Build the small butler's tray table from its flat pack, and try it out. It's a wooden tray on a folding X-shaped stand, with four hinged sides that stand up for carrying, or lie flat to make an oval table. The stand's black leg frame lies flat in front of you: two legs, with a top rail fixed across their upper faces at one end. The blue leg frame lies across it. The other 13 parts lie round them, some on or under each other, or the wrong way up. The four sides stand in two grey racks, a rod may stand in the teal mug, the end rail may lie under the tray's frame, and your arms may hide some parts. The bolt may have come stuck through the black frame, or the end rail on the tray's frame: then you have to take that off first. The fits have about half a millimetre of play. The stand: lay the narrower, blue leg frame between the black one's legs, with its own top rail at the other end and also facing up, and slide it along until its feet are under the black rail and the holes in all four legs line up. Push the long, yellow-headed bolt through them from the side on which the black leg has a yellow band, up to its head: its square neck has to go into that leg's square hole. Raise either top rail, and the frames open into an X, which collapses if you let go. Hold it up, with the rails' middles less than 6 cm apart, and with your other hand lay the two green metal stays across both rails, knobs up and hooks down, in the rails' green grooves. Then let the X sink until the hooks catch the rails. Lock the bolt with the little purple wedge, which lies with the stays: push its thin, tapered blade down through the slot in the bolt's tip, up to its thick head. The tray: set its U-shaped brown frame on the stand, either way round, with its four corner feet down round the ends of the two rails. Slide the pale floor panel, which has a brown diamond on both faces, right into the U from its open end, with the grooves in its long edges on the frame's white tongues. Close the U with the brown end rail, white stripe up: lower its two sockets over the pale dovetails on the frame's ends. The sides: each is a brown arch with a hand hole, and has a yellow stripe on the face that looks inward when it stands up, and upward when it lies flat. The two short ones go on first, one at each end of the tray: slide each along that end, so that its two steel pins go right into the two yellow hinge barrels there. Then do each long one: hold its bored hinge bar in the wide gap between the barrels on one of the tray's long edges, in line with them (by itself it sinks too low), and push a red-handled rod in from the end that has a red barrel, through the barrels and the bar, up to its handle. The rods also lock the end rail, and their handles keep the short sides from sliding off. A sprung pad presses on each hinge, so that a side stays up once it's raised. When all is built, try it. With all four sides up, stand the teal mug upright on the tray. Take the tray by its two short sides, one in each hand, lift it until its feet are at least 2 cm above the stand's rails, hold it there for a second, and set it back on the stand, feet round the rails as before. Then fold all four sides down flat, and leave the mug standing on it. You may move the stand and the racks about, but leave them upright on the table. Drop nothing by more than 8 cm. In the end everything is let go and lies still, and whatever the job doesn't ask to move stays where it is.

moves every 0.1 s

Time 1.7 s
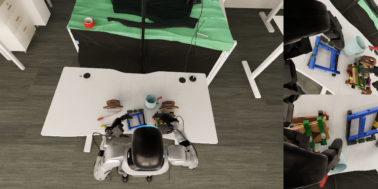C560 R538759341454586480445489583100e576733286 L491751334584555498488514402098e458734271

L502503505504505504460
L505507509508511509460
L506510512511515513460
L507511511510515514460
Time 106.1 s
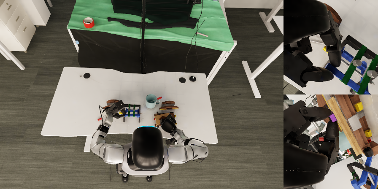C560 R557764353526550583404503529009e586721296 L478760357564573478503468405012e451726302

R499486500
R494481503499501506495
R488481506497503511495
R483486510495505517495
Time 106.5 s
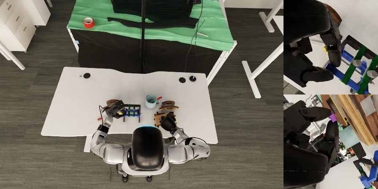C560 R554759354524553581405496530009e587719297 L478760357564573478503468405012e451726302

R481491512494506519495
R480495513493507521495
R478496513493507522495
R479495513494507522495
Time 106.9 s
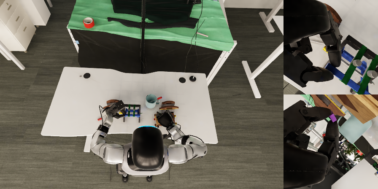C560 R547758358516565574411477539009e584722299 L478760357564573478503468405012e451726302

R479495513494507522495
R480496513494507522495
R480496513494507522495
R480497511494507521495
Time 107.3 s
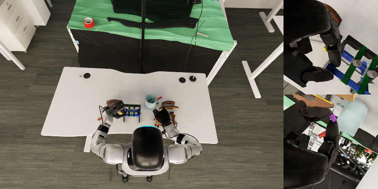C560 R540758362503574567424458549009e579726301 L478760357564573478503468405012e451726302

R480497509494507521495
R479498506495506521495
R479498504495506522495
R480500500494507522495
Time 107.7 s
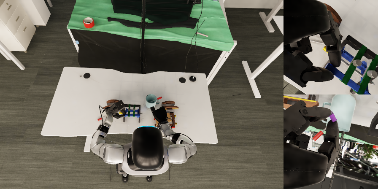C560 R532758364489578562441445559009e574731301 L478760357564573477503468405012e451726302

R480501498494507522495
R479502496494507522495
R479503495494507521495
R479503493494507521495
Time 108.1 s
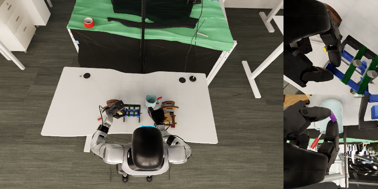C560 R525760362474578557462438568009e567735299 L478760357564573477503468405012e451726302

R479503493495507521495
R479503493495506520495
R481503494496505518495
R484502494496503515495
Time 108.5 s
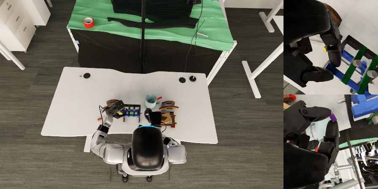C560 R519762360462575555482436575009e561738296 L478760357564573477503468405012e451726302

R489500496498501509495
R490499496499501507495
R489499496499501508495
R487500495498501509495
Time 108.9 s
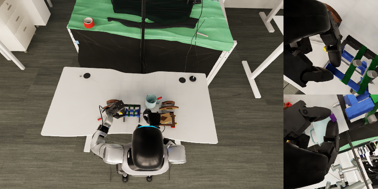C560 R517762359457572554490437577009e558739295 L478760357564573477503468405012e451726302

R487500495498501509495
R487500495498501509495
R488499495499500508495
R491499496500499505495
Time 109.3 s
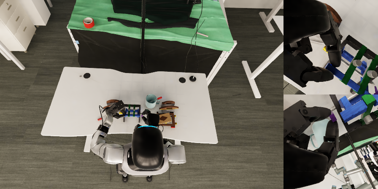C560 R515763358453570553497438579009e556740294 L478760357564573477503468405012e451726302

R492498497501499503495
R493498497
R493497497
R494497497
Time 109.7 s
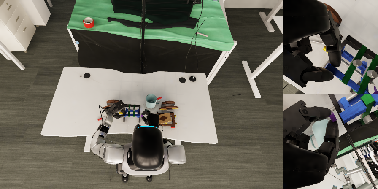C560 R515763358453570554498438579009e556740294 L478760357564573477503468405012e451726302

R494497497
R495497498
R496497498
R497498499
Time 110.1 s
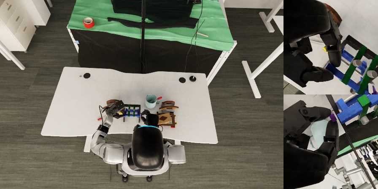C560 R514763357451569554498438578009e555740294 L478760357564573477503468405012e451726302

R498499500
hold
hold
hold
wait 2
